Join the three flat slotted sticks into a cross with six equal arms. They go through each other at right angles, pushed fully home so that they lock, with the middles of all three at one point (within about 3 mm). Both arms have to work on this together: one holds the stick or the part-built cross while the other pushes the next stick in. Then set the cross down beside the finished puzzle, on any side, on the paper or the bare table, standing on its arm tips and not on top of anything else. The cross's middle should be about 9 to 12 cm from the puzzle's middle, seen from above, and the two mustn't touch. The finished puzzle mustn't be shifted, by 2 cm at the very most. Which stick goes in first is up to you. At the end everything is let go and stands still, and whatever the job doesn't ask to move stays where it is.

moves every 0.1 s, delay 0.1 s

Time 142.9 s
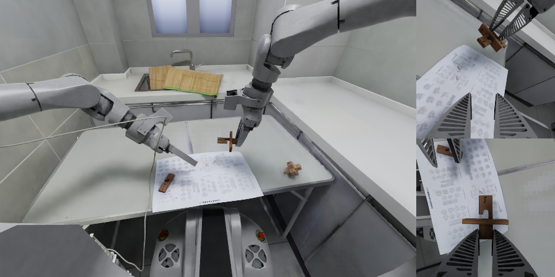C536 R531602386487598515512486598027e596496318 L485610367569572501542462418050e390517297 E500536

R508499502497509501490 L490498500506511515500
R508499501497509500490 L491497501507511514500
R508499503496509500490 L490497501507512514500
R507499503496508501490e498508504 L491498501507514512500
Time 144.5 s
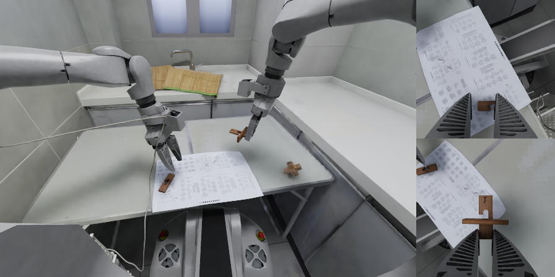C536 R542599390486599504551504586027e592500321 L470614367523597494464503407050e400503308 E500536

Re498492499 L494501502505519505500
R500498503 L494501501505519504500
R500499502 L494501502505518504500e508485503
L494501501504518504500e510482504
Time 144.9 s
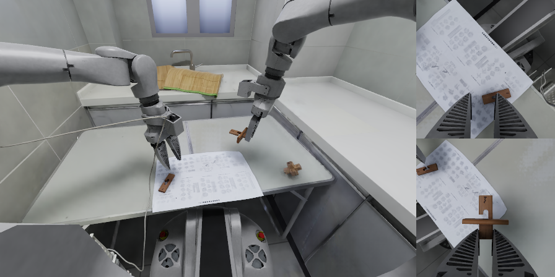C536 R542599389486599504552504586027e592498321 L466617366514599495440504420050e402501309 E500536

R502501500 L497494508505519503500
L497497507505520503500
L495502503503520503500
L496502502501519503500e513488507
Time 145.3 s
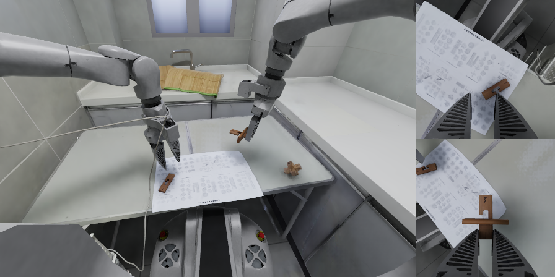C536 R542599389486599504552504585027e592498321 L465615368509600498420506440050e405497311 E500536

Re497493500 L496502502501519502500e516486508
Re497493500 L500497506502520501500
R498497503 L499498506501520501500
L499501504500520501500
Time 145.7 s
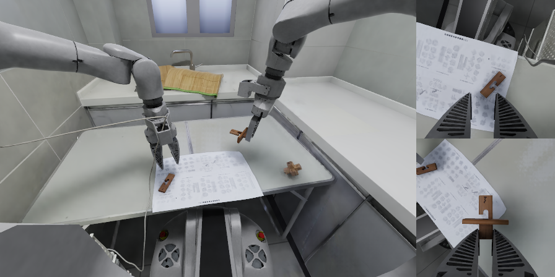C536 R542599390486599504552504585027e591497321 L463616368506600496407504464050e410494314 E500536

L500502503500520501500e521493511
L501503502499519501500e524491512
L500499505500520502500
L500500505500520502500
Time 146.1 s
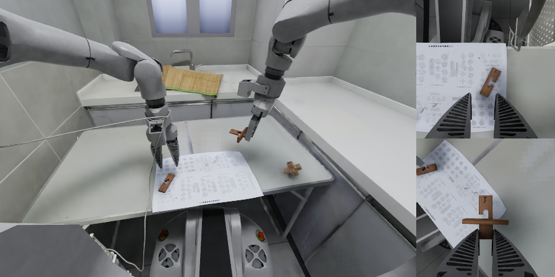C536 R542599390486599504552504585027e591497321 L463618369502600495400502492050e417494318 E500536

L500502502499520501500
L500503501499520501500
L500503500499519501500
L501510500499512500500
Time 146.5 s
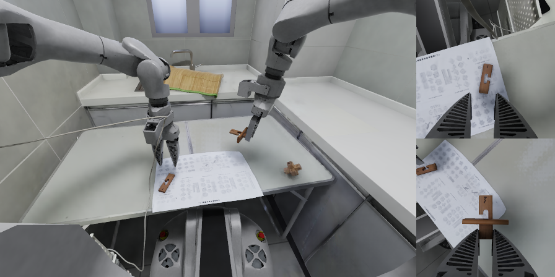C536 R542599390486599504552504585027e591496321 L462618370498600494402500520050e423495321 E500536

L501515499499506500500
Re498495500 L501515498499503500500e506505504
Re498495500 L502511499e506502503
R499498502 L500508501500502500500
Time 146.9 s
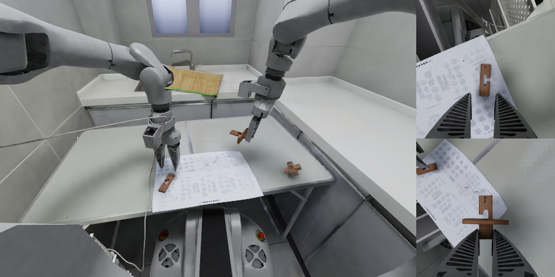C536 R542599389486599504552504585027e591496321 L462624370498600493403500526050e425498323 E500536

L500506502
L501507500
L502506500500501500500
L502506501
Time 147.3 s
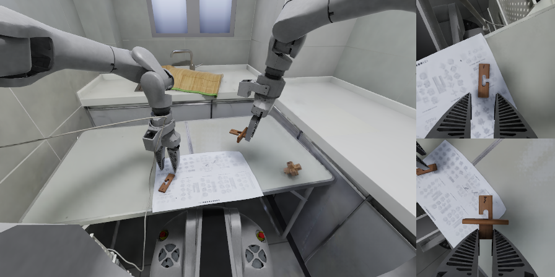C536 R542599390486599504552504585027e591495321 L462626370498600493404500527050e426499323 E500536

L502505501500502500500
L501503501
hold
hold
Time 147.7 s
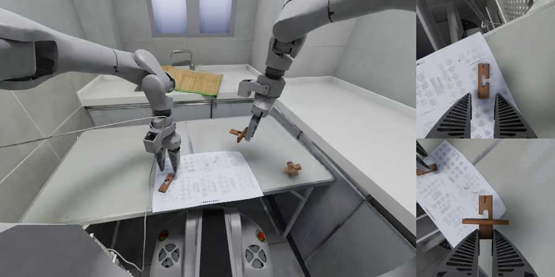C536 R542599390486599504552504585027e591495321 L462628370497600493404499529050e426501324 E500536

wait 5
L500506500500499500491
L500511499500499500491
L500513500500499500495
L501512500
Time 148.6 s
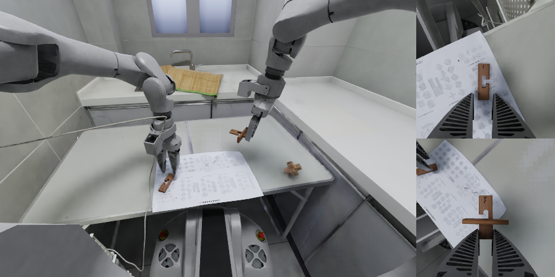C536 R542599390486599504552504585027e591495321 L462631370497600493404499529040e427502324 E500536

L501509501
L501507501
L501507502
L501506502
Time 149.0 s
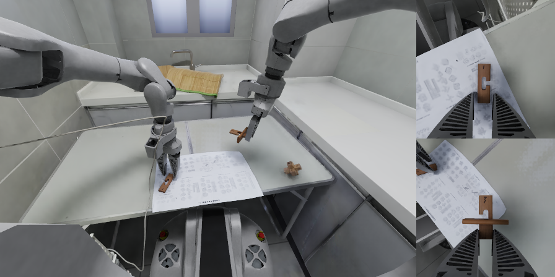C536 R542599390486599504552504585027e591495321 L462634370497600493404499529040e427504325 E500536

L501506501
L500507501
L500506501e504497501
L501503502e504495501
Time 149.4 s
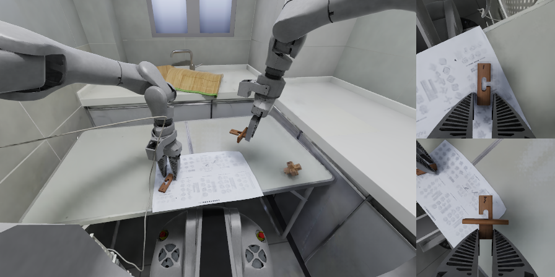C536 R542599390486599504552504585027e591495321 L462637369498600492404500528040e427505325 E500536

L500499504
L499500503
L499500503
L499500502
L499500502
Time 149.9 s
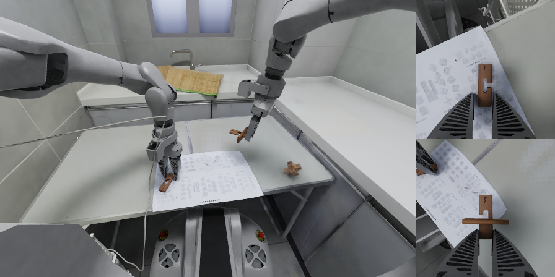C536 R542599390486599504552504585027e591495321 L462636370498600493404500528040e428504325 E500536

hold
hold
L500500502
L500501504
L501501502500501500461
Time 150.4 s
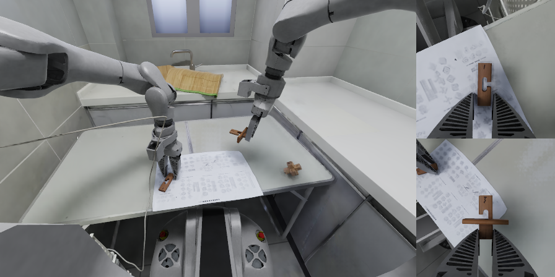C536 R542599390486599504552504585027e591495321 L462636371497600494404499528040e429504325 E500536

L501501498500501499461
L502500497499500499475
L502500498499500499475
L502500498500500500476
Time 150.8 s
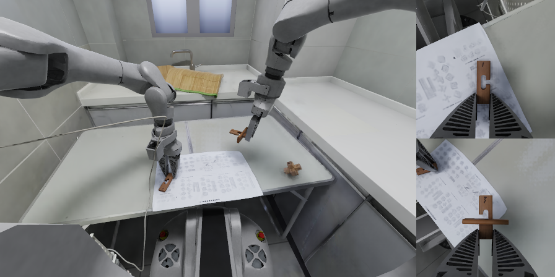C536 R542599390486599504552504585027e591495321 L462636371498600494404500528026e429504325 E500536

L501501498
hold
hold
hold
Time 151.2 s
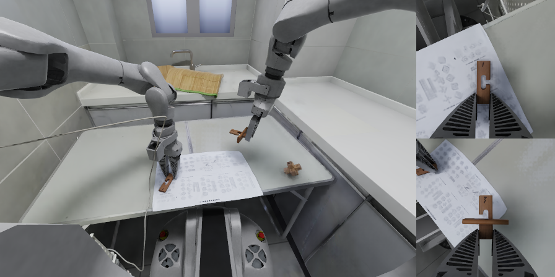C536 R542599390486599504552504585027e591495321 L462637371497600494404499529026e428504325 E500536

L501492500
R499499500 L501485500
L500473501500497499490
R499499500 L500465500500494498490
R499499500499500501490 L499473502500495499490
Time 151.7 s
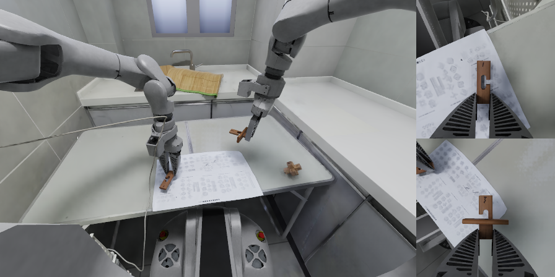C536 R542599390486599504552504585027e591495321 L464628370500600493403502524026e427500324 E500536

R499498500 L501485503501489498490
R500499500 L504491501500483496490
R499499500 L504492502501481495490
L504492502501481495490
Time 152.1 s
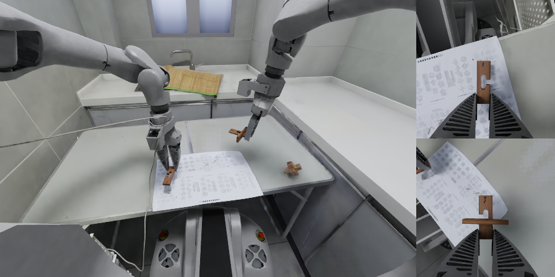C536 R541598389485599503552505585027e590495321 L466623370507600493400507505026e422496321 E500536

R499498500 L505492501500481495490
R499498499 L504492501500480495490
R498498499 L504493501500480495490
R498498499499501500490 L504493501500481495490
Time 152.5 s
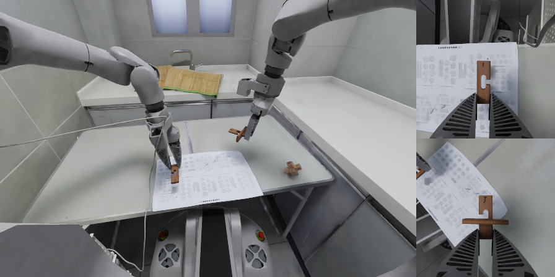C536 R541598389486599503552505585027e590495321 L469620369516599496404515478026e414494316 E500536

R498498499 L504493500500481496490
R497498499 L504493500500480496490
R497498498 L505492500500480495490
R496497499 L505492500500480495490
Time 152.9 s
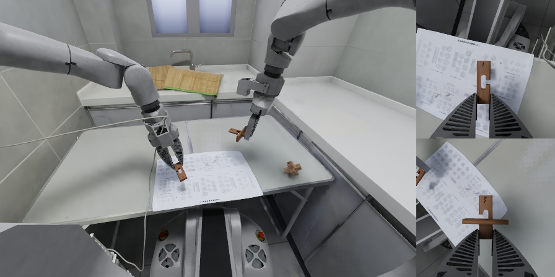C536 R541598389486599503552505585027e589495321 L472618369523597501414521453026e407493311 E500536

R496497499 L505492500500481495490
R496497499 L505493500500481494490
R497497499499500501490 L506493500500480494490e481505483
R497497499 L505493499500480495490
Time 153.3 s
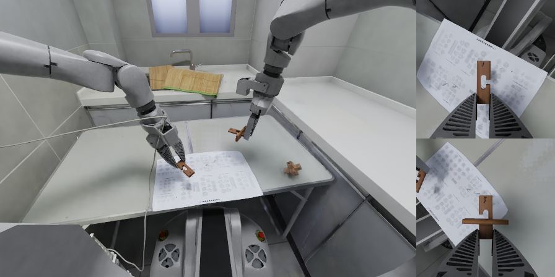C536 R540597389486599502552506585027e589494321 L474615369529595508432527432026e400493305 E500536

R498498500e497495500 L506494498500480495490
R499498500e497494500 L506493499500481495490
R499498502 L505492500500481495490
R500500501 L505492500500481495490
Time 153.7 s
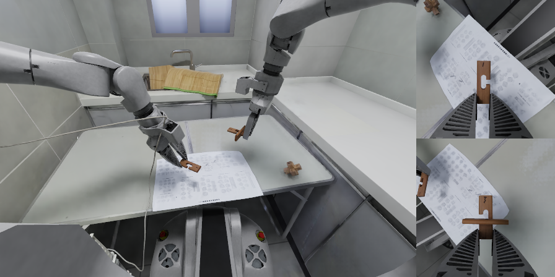C536 R540596389485599502552506585027e588493321 L477613368533593516455531416026e395494300 E500536

L506492500500481495490
L506493500500481495490
L506494499500481494490
L506495497500481493490
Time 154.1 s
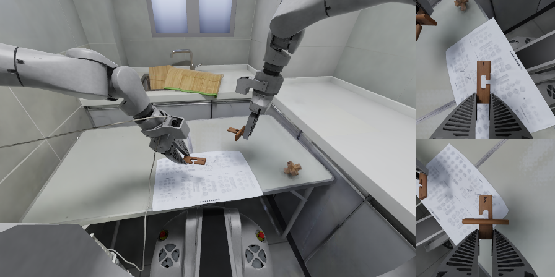C536 R540596389485599502552506585027e588493321 L481609368535590526482534407026e393495296 E500536

L508496497500482492490
L509497497500483492490
L511498496500484490490
L513498496500485489490
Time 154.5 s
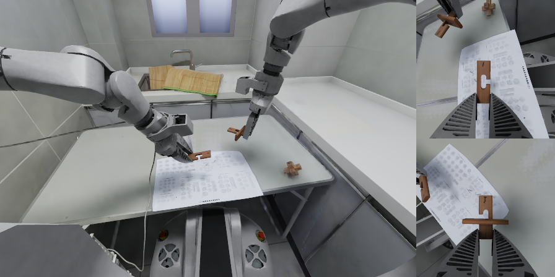C536 R540596389485599502552506585027e588493321 L486607368540584536511535407026e390498294 E500536

L515498496500486488490
L517498496501486487490
L520497496502487486490
L521497496502488485490
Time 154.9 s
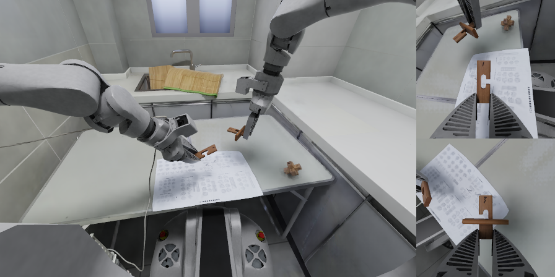C536 R540596389485599502552506585027e588493321 L493605367546575547535533413026e387503291 E500536

L522497495502488485490
L521499494501487485490
L522499494501488485490
L522499494501488484490
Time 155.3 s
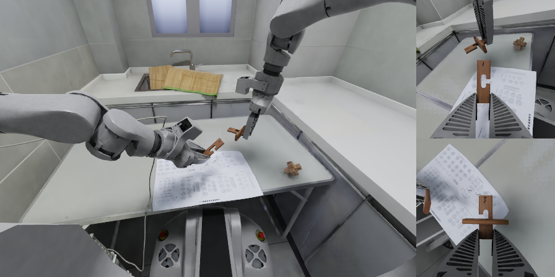C536 R540596389485599502552506585027e588493321 L501602368551563559557527422026e387510291 E500536

L523499493501488484490
L523499493501488485490
L524499492501488485490
L525499492501489485490
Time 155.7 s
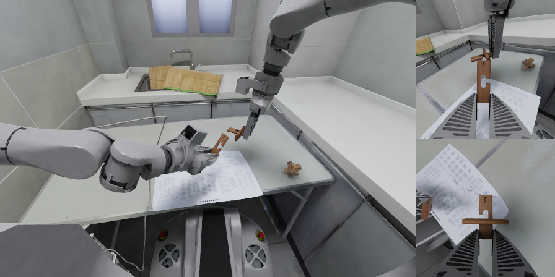C536 R540596389485599502552506585027e588493321 L508600368550549571575516436026e390521297 E500536

L526500493501489484490
L526501496501488484490
L524504503500493490490
L520505508499499496490e513521508
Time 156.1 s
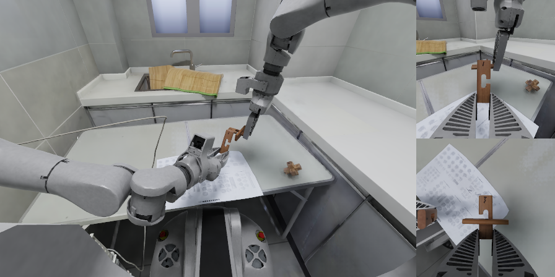C536 R540596389485599502552506585027e588493321 L518600368547538580586502448026e398533305 E500536

L512502512e506513502
L507510506
L507506506
L507502506500500500490
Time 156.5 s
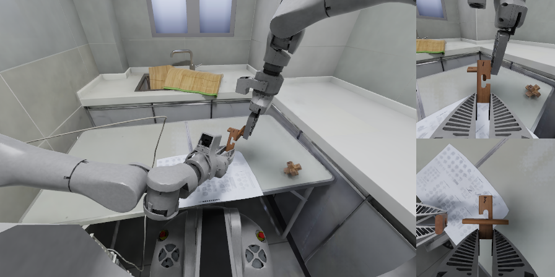C536 R540596389485599502552506585027e588493321 L521600372548537580586501449026e401537307 E500536

L506501505e503509500
L504501505e501510498
L503507502499500500490
L504505503
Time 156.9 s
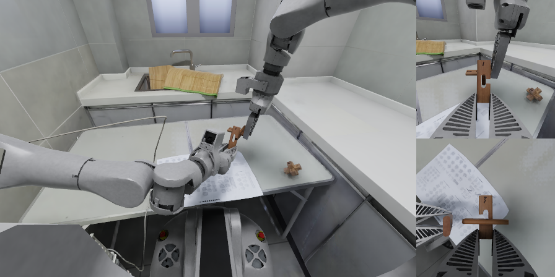C536 R540596389485599502552506585027e588493321 L523600375547537580586501449026e402539308 E500536

L505502504
L503501502
Le500504498
hold
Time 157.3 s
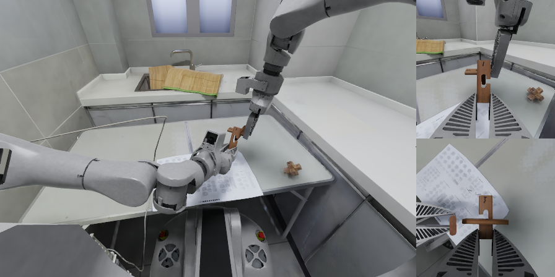C536 R540596389485599502552506585027e588493321 L524600376547536580586500449026e403540308 E500536

L500503499
hold
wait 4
L500501502499501499490
L500503504499503498490
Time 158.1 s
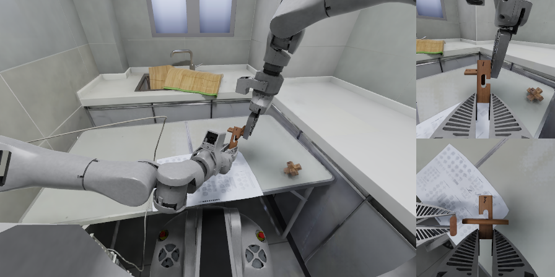C536 R540596389485599502552506585027e588493321 L524601375549537579585500448026e402540308 E500536

L499502505
L498499505
L501498504
L501497504
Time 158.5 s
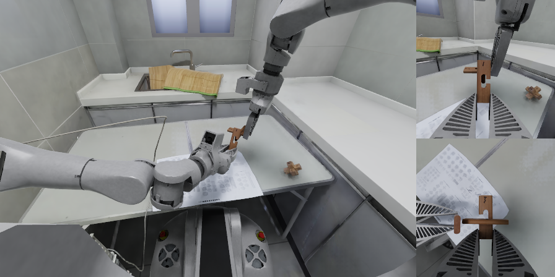C536 R540596389485599502552506585027e588493321 L524602377550537578584499446026e401540306 E500536

L502497503e498505496
L502497502e498506495
L500505498
L500502499
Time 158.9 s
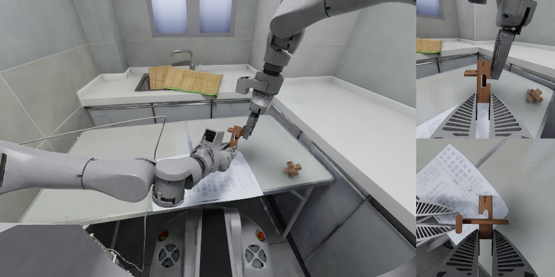C536 R540596389485599502552506585027e588493321 L524601378550536578584498447026e401541306 E500536

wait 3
L501501501
hold
hold
L502500501
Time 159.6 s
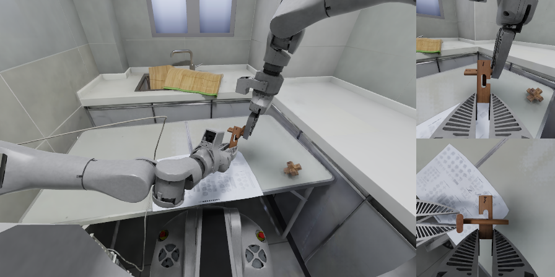C536 R540596389485599502552506585027e588493321 L524602378550537578585499447026e401541306 E500536

L502500501
hold
L501500501e498505496
L501500502e498506496
L501505500
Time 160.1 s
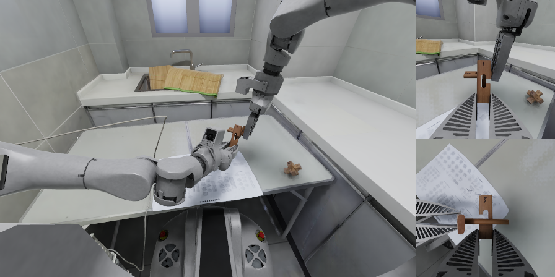C536 R540596389485599502552506585027e588493321 L525601378550536578584498446026e401542306 E500536

L501501502
L502499503
L501499503
L501499503
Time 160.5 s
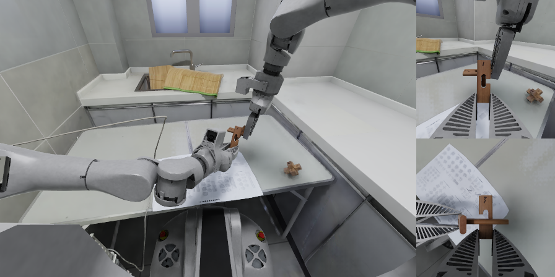C536 R540596389485599502552506585027e588493321 L525602379550536578584498447026e402543306 E500536

L501499502
hold
hold
L500499502
hold
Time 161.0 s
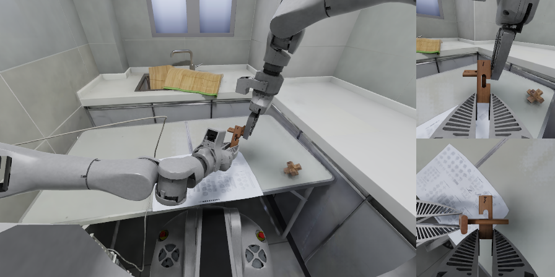C536 R540596389485599502552506585027e588493321 L526601379550536578585498447026e402543306 E500536

hold
hold
L500502500502500498490
L500504500505500497490
L500506500506500495490
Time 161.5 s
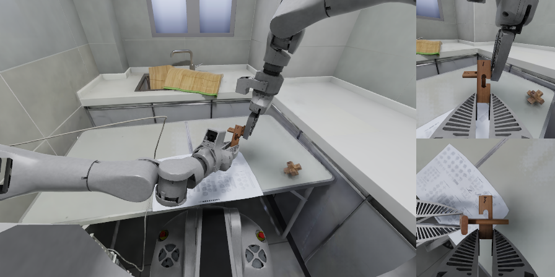C536 R540596389485599502552506585027e588493321 L526601380551532580584499446026e402546305 E500536

L501507501507500495490
L501506501506500495490
L502505500505500495490e502522488
L501503500505499496490e502520489
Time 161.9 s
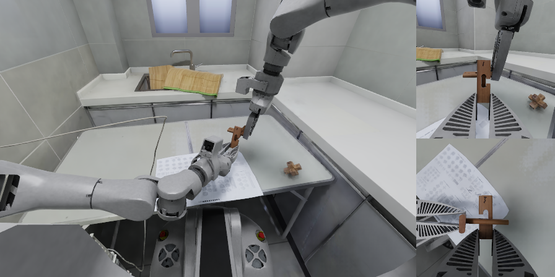C536 R540596389485599502552506585027e588493321 L526602381553520582584499446026e403552302 E500536

L500507498503499497490
L501503500
L502501500502500498490
L502500501
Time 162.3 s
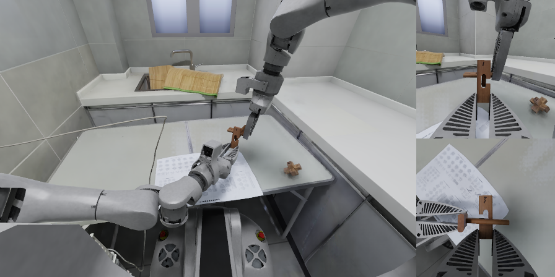C536 R540596389485599502552506585027e588493321 L527603382553516583585499447026e404557300 E500536

L502501501501501499490
L503500502502501498490e502511493
L503500503503500498490e504514492
L504504501503500498490
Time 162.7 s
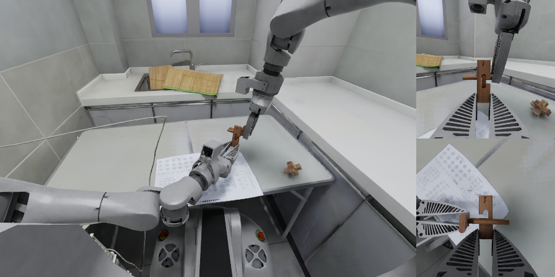C536 R540596389485599502552506585027e588493321 L527604383554512584584499446026e405559299 E500536

L505501503504500497490
L504500504503500497490
L504500504503500497490
L504500505504500498490
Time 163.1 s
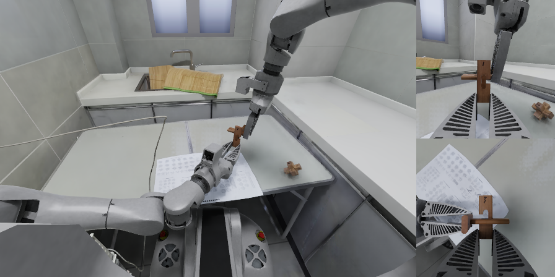C536 R540596389485599502552506585027e588493321 L529604384554506584584499446026e408564298 E500536

L504500505503500498490
L504500505504498497490e510515495
L504500505505497497490e514519493
L504503501503498497490
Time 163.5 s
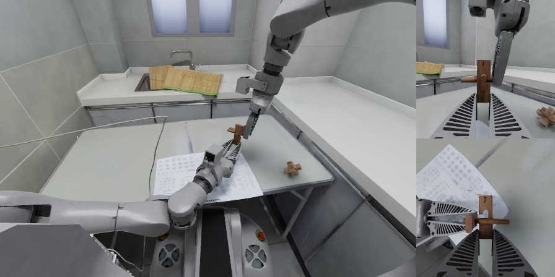C536 R540596389485599502552506585027e588493321 L530604387552500585585500448026e411567297 E500536

L502500500
hold
hold
hold
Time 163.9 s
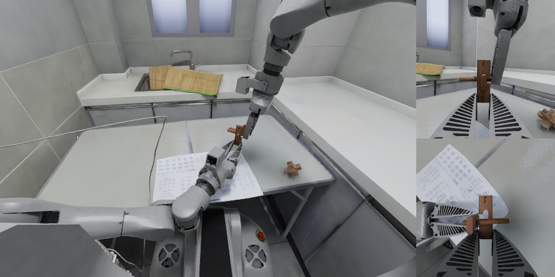C536 R540596389485599502552506585027e588493321 L531604387552498586586499448026e413570296 E500536

hold
L500499501
L500498503
L500498503
L500499503
L501499503
L501499503
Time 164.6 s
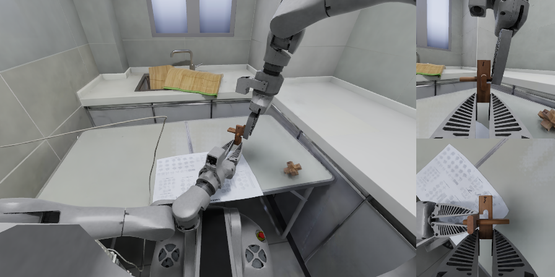C536 R540596389485599502552506585027e588493321 L531604388551498586586499449026e413570296 E500536

L501498502e499503496
L501498502e499504495
L502502499
L503501500
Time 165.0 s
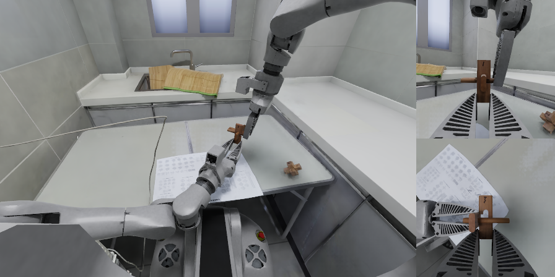C536 R540596389485599502552506585027e588493321 L531603389551497586586498449026e414571295 E500536

L502501501
L501500502
L501500503
L502500504
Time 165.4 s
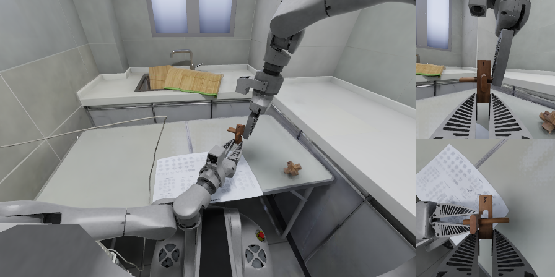C536 R540596389485599502552506585027e588493321 L532604389551497586586499449026e414571296 E500536

L503500505
L503500506
L503500507
L503500508
